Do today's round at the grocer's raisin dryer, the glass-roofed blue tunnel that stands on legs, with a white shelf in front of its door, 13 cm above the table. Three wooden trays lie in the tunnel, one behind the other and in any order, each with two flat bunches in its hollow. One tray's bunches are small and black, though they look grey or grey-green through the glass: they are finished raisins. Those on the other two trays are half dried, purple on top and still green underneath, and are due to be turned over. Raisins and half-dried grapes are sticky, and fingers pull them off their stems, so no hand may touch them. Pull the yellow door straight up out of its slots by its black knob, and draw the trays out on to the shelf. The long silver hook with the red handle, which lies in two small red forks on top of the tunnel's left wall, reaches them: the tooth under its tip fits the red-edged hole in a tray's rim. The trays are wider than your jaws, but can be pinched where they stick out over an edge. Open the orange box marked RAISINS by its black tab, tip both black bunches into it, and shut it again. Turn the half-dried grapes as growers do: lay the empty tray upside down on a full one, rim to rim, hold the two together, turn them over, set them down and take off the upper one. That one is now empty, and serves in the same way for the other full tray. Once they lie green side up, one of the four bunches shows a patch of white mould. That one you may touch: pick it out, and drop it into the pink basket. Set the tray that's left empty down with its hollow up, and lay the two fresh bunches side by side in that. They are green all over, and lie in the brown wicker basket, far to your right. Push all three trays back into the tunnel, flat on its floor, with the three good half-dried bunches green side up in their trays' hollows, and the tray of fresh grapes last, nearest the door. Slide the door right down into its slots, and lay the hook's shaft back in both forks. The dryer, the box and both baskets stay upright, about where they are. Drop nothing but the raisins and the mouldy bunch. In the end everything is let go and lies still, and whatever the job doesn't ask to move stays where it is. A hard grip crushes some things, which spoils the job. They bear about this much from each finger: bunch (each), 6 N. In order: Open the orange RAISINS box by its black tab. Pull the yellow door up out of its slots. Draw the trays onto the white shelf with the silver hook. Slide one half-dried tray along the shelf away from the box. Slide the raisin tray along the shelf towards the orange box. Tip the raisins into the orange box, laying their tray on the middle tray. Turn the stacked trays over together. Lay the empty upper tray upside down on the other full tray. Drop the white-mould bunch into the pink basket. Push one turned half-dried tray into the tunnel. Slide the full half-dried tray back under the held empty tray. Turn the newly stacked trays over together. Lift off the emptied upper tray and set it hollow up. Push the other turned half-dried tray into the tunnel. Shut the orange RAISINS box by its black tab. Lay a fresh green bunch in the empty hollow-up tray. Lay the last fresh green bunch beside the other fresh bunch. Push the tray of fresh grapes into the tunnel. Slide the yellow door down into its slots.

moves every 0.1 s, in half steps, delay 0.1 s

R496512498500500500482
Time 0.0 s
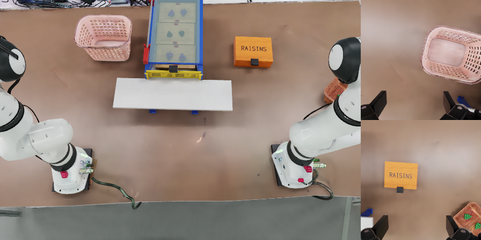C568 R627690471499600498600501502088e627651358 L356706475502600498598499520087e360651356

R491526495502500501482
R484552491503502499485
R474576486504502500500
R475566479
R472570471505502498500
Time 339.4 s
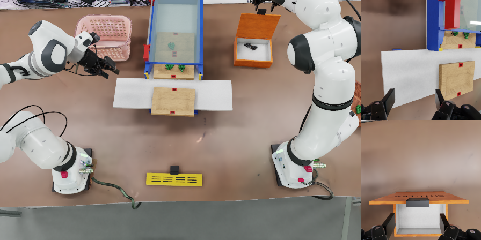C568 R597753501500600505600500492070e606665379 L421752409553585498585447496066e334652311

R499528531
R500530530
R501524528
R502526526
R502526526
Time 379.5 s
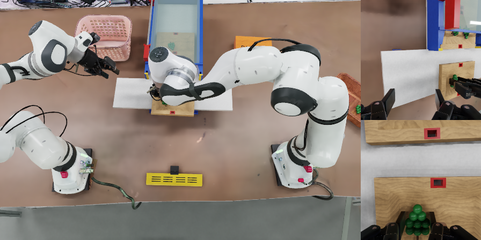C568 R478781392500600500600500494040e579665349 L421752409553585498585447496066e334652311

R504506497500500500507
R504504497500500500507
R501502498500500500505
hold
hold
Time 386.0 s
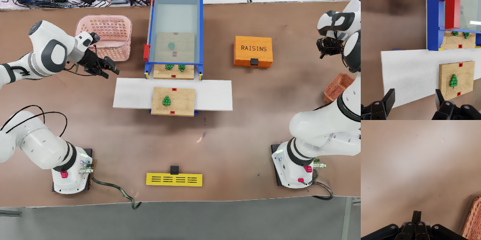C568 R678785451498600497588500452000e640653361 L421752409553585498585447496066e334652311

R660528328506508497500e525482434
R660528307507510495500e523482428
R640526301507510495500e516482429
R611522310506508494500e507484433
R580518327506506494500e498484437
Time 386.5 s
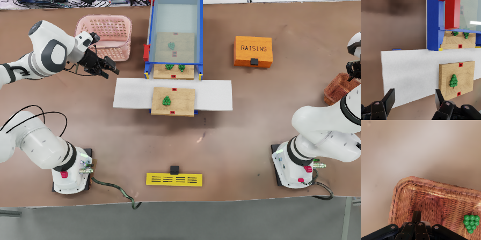C568 R709792420497600498583501444000e648652353 L421752409553585498585447496066e334652311

R557514349506504494500e491486445
R540510369506504494500e487486452
R527506392504502493500e484486459
R515500417505502491500e481488464
R506496444505500491500e479488472
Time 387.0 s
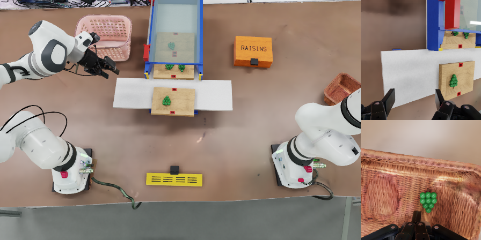C568 R722797393496600498580502439000e651651345 L421752409553585498585447496066e334652311

R499492468505498491500e477490479
R494490485504496493500
R492490493504496493500
R494490494504496493500
R494490494504496493500
R495490493504496493500
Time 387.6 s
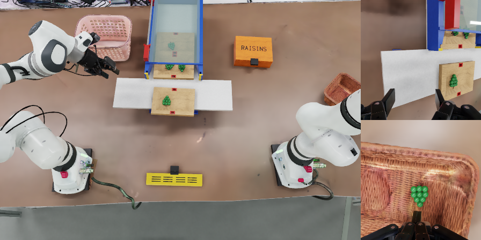C568 R723797389497600499579502439000e651651344 L421752409553585498585447496066e334652311

R493490492503496495500
R495492493
R498494495
hold
hold
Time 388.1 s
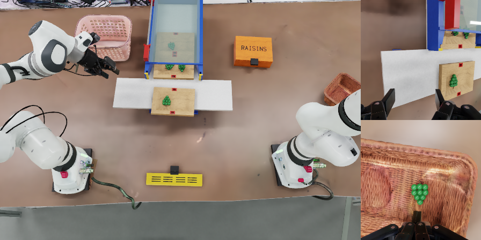C568 R722796388499600500580501440000e648650342 L421752409553585498585447496066e334652311

R504504502
R503504504
R503504504
R503504504
R504504502
R504504502
R504504502
R504504502
R504504502
R504502502
R504500502
R504500502
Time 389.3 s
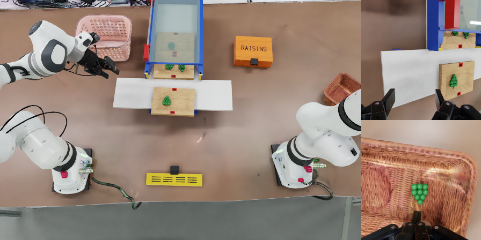C568 R722796388499600500580501440000e648650342 L421752409553585498585447496066e334652311

hold
hold
hold
hold
R498500499500500500540
R498500499500500500540
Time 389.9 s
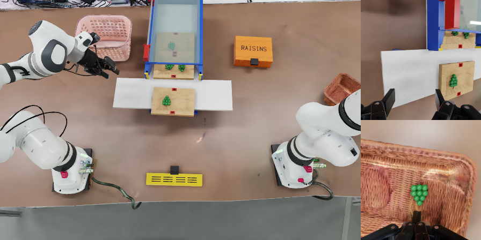C568 R722796388499600500580501440001e648650342 L421752409553585498585447496066e334652311

R498500499500500500540
R498500499500500500538
R498500499500500500529
R498500499500500500521
R498500499500500500512
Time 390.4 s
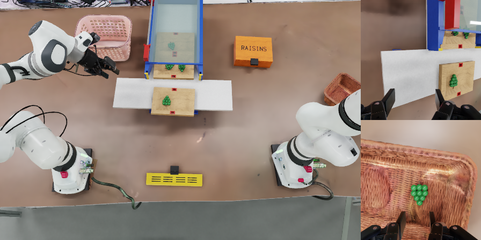C568 R722796388499600500580501440044e649650342 L421752409553585498585447496066e334652311

hold
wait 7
R501508503
R504516505
R509532512
R517548519500498500500
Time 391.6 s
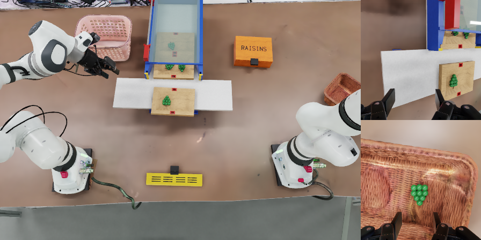C568 R722797388499600500580501440051e649650343 L421752409553585498585447496066e334652311

R522558523500496500500
R524562527
R522548526
R520544522
R515538518
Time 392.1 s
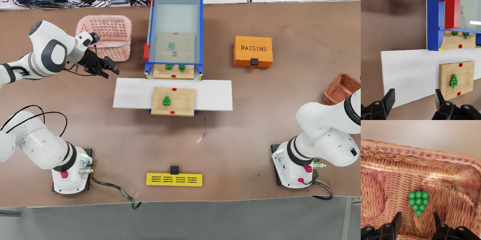C568 R724806390499600500581501441051e656653347 L421752409553585498585447496066e334652311

R513528514
R511526513
R509522512
R509522512
R509520509
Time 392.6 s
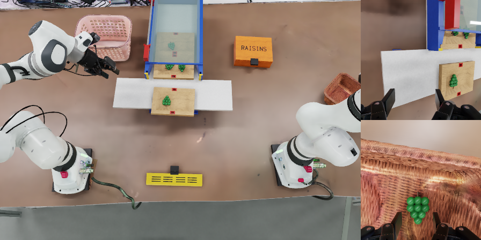C568 R724811390499600500581501442051e661656350 L421752409553585498585447496066e334652311

R509520509
R509520509
R509520509
R509516509
R509510509
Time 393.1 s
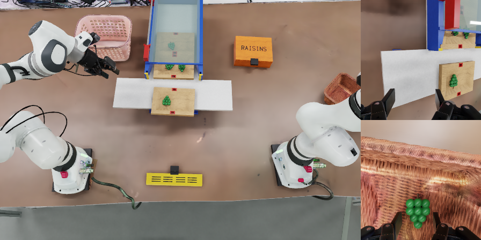C568 R724814391499600500581501442051e663657351 L421752409553585498585447496066e334652311

R509506509
R509504509
R509502509
R509502509
R507502508
R504504505
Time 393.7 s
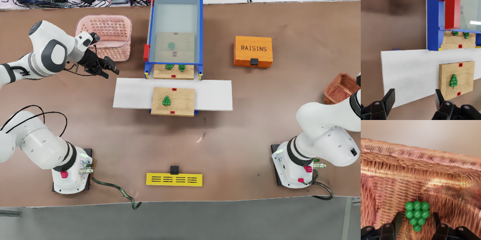C568 R725814391499600500582501442051e664658352 L421752409553585498585447496066e334652311

R503502504
hold
hold
hold
R500498496
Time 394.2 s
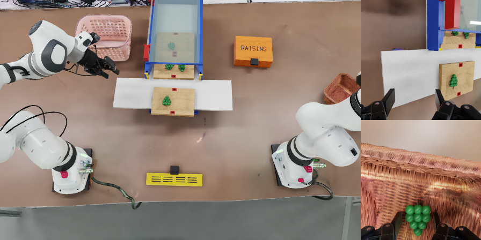C568 R725815392499600500581501442051e665659352 L421752409553585498585447496066e334652311

R500498496
hold
hold
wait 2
R498498499500498500490
R498498499500498500490
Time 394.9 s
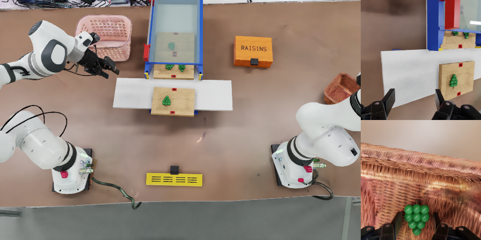C568 R726815392499600500581501442050e665659352 L421752409553585498585447496066e334652311

R498498499500498500493
hold
hold
hold
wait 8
R498498499500500500509
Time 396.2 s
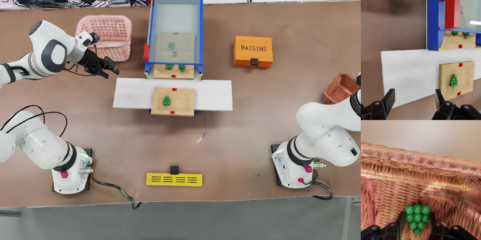C568 R726815392500600500582500442041e665659352 L421752409553585498585447496066e334652311

R498500499500500500509
R496500498500500500506
hold
hold
hold
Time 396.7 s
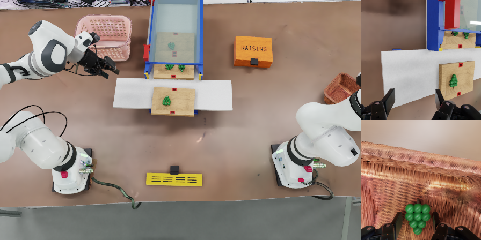C568 R725815392499600500582500442050e664658352 L421752409553585498585447496066e334652311

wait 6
R502500501500500500491
R502500501500500500491
R502500501500500500493
hold
hold
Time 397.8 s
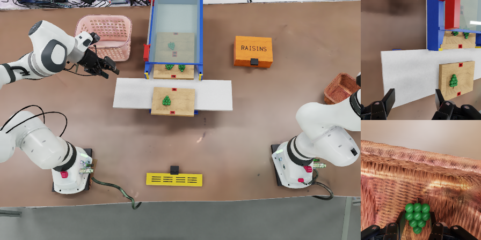C568 R725815392499600500582500443041e664658352 L421752409553585498585447496066e334652311

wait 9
R502492501
R502482501
R502462501
R500446500
R495416497
R491390495
R489362496
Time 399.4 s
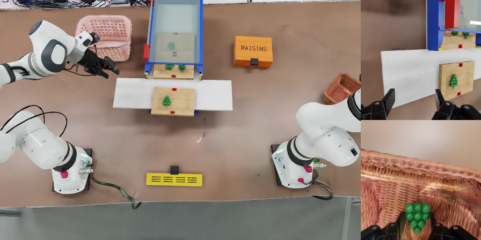C568 R727808392501600501582500443040e659655349 L421752409553585498585447496066e334652311

R487342495
R484332496
R483330498
R481348501
R482366504
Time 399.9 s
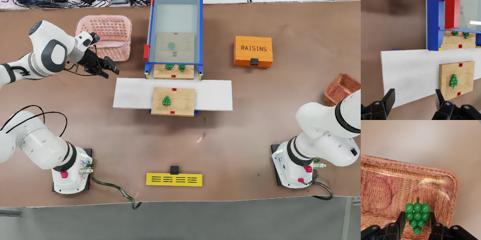C568 R728780391502600499582498443040e642648339 L421752409553585498585447496066e334652311

R483402507
R485430508503502506500
R486464508503502506500
R488486509502502508500
R488498509501500507500
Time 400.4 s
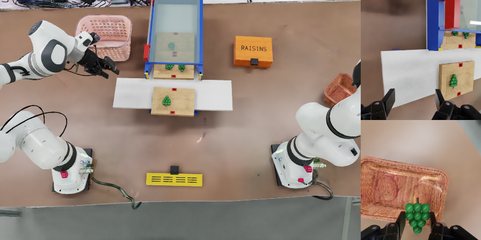C568 R727763390503600500582497442040e632646333 L421752409553585498585447496066e334652311

R490500510501500507500
R492500511501500507500
R492500511502500505500
R494500511
R498502508
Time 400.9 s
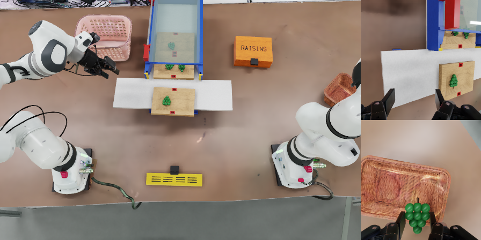C568 R726762391501600500582499443040e632646333 L421752409553585498585447496066e334652311

R500502504
R504504502
R504504500
R503504499
hold
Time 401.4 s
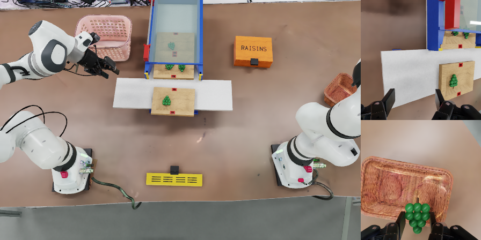C568 R725763392500600500582500443040e632646333 L421752409553585498585447496066e334652311

hold
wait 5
R498498504e500500500
R492498519e501500503
R480498541500498500500e503500504
R463498571500496500500e505500507
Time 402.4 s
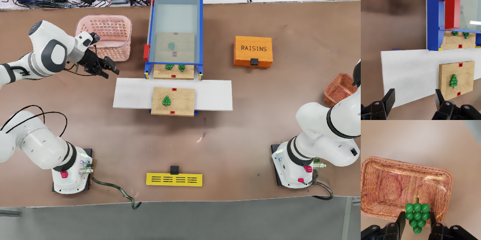C568 R725763393500600500582500443040e632646333 L421752409553585498585447496066e334652311

R444498599500496500500e507502513
R423500624500496500500e508502518
R404500643499494502500e510502524
R381500656499494502500e511502529
R358502664499492502500e510504533
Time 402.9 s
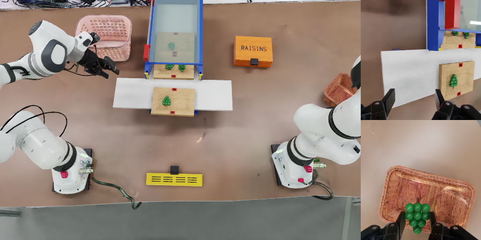C568 R713762412500600501586500449040e632646336 L421752409553585498585447496066e334652311

R331502668499492502500e507504538
R305502665499490502500e502504542
R278502657497490501500e497506544
R253502643497490501500e490506547
R323504595497494501500e494506536
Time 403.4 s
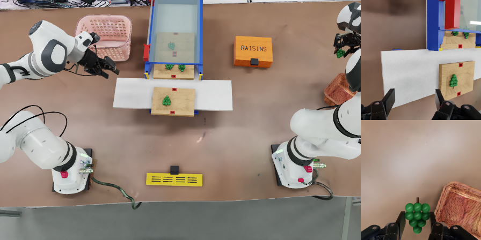C568 R678762444500600502591501458040e632647342 L421752409553585498585447496066e334652311

R308504580497494501500e489506537
R285506568496494500500e482508538
R232506561496492500500e470508543
R285506542496494500500e476508535
R266506523496492500500e468508533
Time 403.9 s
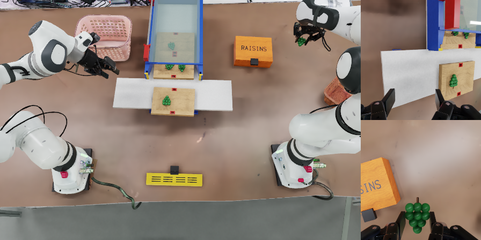C568 R634762459499600502594502466040e627648347 L421752409553585498585447496066e334652311

R255506503496492500500e460508531
R213508480496490498500e450510530
R280506478496494498500e458508523
R273508453497494496500e449510518
R273508431497494496500e443510512
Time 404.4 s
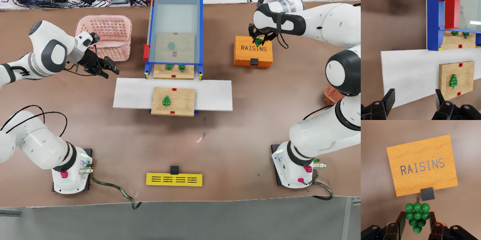C568 R585762458498600501597503475040e620649351 L421752409553585498585447496066e334652311

R246510402497492496500e434512507
R310510419497494496500e449510506
R310510401497494496500e446510503
R321512386498496495500e445512497
R305512360498494495500e440512490
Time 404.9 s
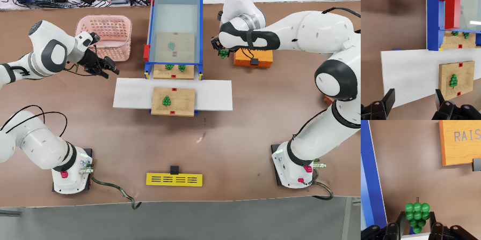C568 R543763441497600501599503484040e610650351 L421752409553585498585447496066e334652311

R299512334498492495500e436514483
R316512324498492495500e436514479
R345512333500494496500e443514476
R376512348500498496500e452512476
R404512370500500496500e458512477
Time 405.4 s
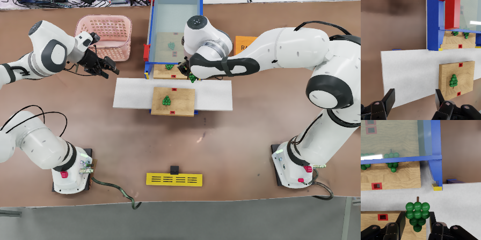C568 R506764408498600500600502493040e601652347 L421752409553585498585447496066e334652311

R429512393500500496500e465510481
R450510420e472508485
R470508450501504494500e478506490
R487506477501506494500e485506494
R500506496500506496500
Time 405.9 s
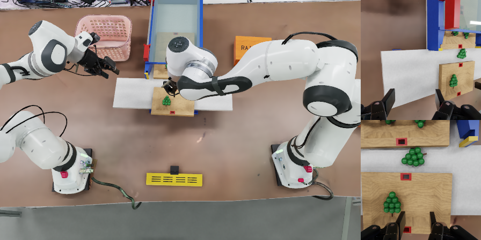C568 R493765389498600499600502496040e596653344 L421752409553585498585447496066e334652311

R504506505502506496500
R505506503502506496500
R504506500502504496500
R504506497502504496500
R504506497
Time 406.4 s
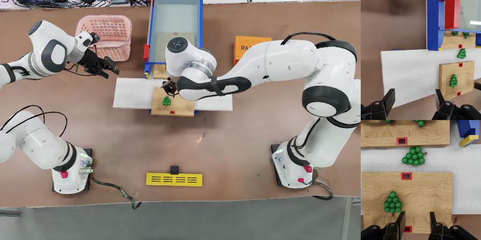C568 R493765389498600500600502495040e595654344 L421752409553585498585447496066e334652311

R503504499
hold
R503500504
R502498505
R502498505
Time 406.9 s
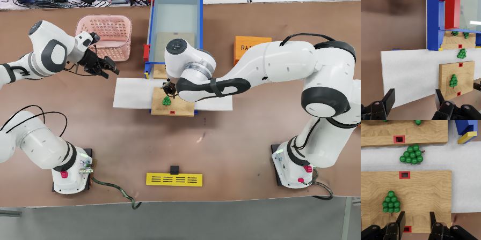C568 R493766389499600500600501494040e595654343 L421752409553585498585447496066e334652311

hold
hold
hold
hold
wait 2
R500504509500500500538
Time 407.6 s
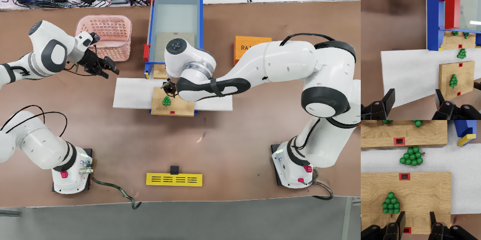C568 R493766389500600500600500494040e595654343 L421752409553585498585447496066e334652311

R498506520500500500538
R497512544500500500535
R495518563498498499525
R493526583498496499517
R489530594498494499508
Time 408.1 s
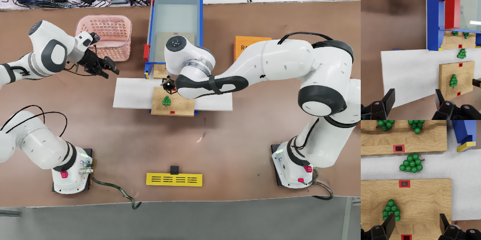C568 R493767394500600501600500493074e593655345 L421752409553585498585447496066e334652311

R490528581497492501500
R487526577497492501500
R486524572497492501500
R485518560496492503500
R488514551496494503500
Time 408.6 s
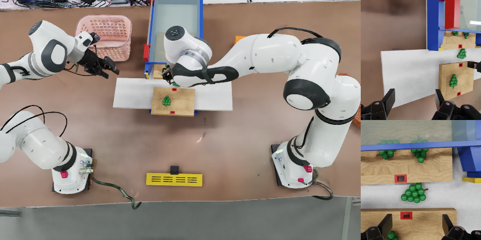C568 R493772409501600501600499494078e588659351 L421752409553585498585447496066e334652311

R490510531496494503500
R492504514496494503500
R492510502496494503500
R495516497496494503500
R495530497496496503500
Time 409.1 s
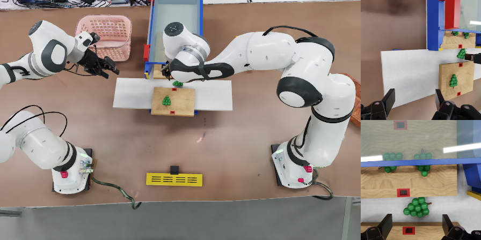C568 R492774415501600502600499495078e585662354 L421752409553585498585447496066e334652311

R495544497496496503500
R494554499495496504500
R491558500497496505500
R488552500499496506500
R489542499498496508500
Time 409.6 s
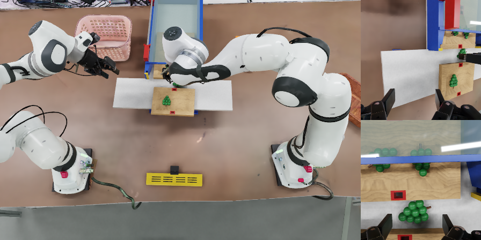C568 R493781414503600501600497495078e582664355 L421752409553585498585447496066e334652311

R491526500498496508500
R492514498498496508500
R492506498498496508500
R492502498498496508500
R493502505498496508500
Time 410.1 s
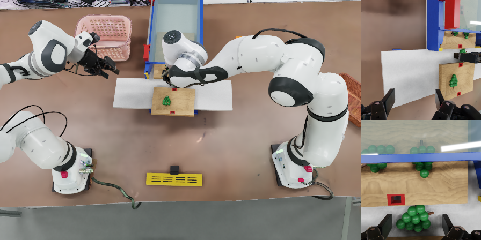C568 R492785415503600501600497495078e581666356 L421752409553585498585447496066e334652311

R494502511498496508500
R500504521497498505500
R501504528
R501504532
R496504537
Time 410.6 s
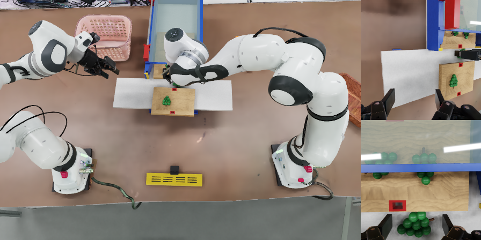C568 R492785418501600501600499496078e581666357 L421752409553585498585447496066e334652311

R492504539
R491504541
R492504539
R495502538
R496502528
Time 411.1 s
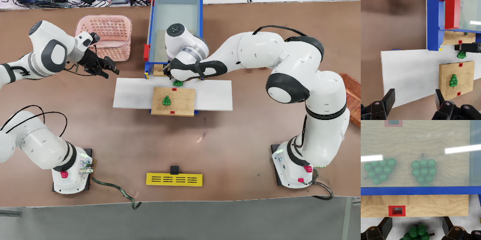C568 R492785424500600501600500497078e580667359 L421752409553585498585447496066e334652311

R497502519
R497500501
R498500487
R497500471
R498500458
R498500444
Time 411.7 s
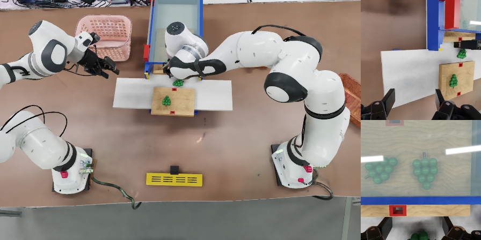C568 R491785425500600501600500497078e580668360 L421752409553585498585447496066e334652311

R502498437
R505496432
R510494432
R512494445
R511494451
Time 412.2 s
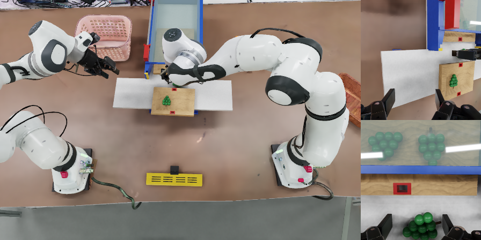C568 R490786417501600500600499499078e580667358 L421752409553585498585447496066e334652311

R511494458
R509494462
R509494462
R510494469
R509494471
